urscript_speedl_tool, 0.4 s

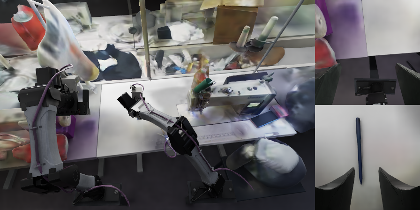R -117 829 521, 1 70 71, 100 -2 1, 38. L -347 595 362, -1 88 48, 100 -1 4, 87. Camera 901, 0 83 56, 100 1 0

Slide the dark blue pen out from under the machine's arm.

speedl(in_tool([-0.006, -0.009, 0.010, 0.02, -0.04, -0.03]), a=5) # right
rq_move(143) # right
speedl(in_tool([0.000, 0.000, 0.000, 0.00, 0.00, 0.00]), a=5) # left
rq_move(0) # left
